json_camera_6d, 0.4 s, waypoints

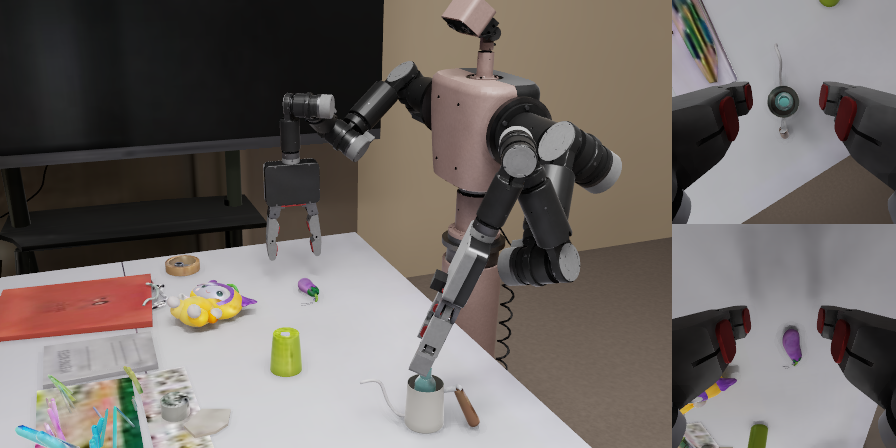R -116 80 2151, 1 92 39, 98 -8 17, 106. L 165 244 1486, -35 84 41, 25 -33 91, 106. Camera 895, 0 -94 -34
{"right": {"position": [-0.116, 0.080, 2.151], "rotation": [-0.190, -0.379, 0.906, 0.982, -0.083, 0.171], "gripper": 0.106}, "left": {"position": [0.165, 0.244, 1.486], "rotation": [-0.904, -0.417, 0.097, 0.252, -0.335, 0.908], "gripper": 0.106}}

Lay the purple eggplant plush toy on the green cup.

{"right": {"position": [-0.161, 0.011, 2.227], "rotation": [0.070, -0.385, 0.920, 0.998, 0.025, -0.065], "gripper": 0.106}, "left": {"position": [0.165, 0.244, 1.487], "rotation": [-0.903, -0.419, 0.098, 0.253, -0.333, 0.908], "gripper": 0.106}}
